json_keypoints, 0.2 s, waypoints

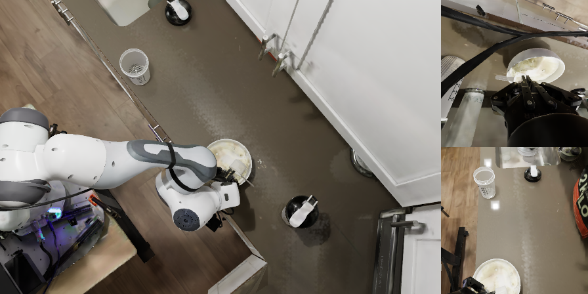R 535 -337 92, 55 15 -82, -26 97 1, 8. Camera 382 -466 1548, 12 14 -98, 80 -61 1
{"arm": {"points": [469.7, -355.2, 190.2, 539.1, -350.3, 91.4, 531.7, -323.1, 91.6]}}

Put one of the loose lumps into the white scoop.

{"arm": {"points": [484.2, -359.5, 183.0, 552.4, -351.1, 84.2, 547.1, -331.5, 84.2]}}
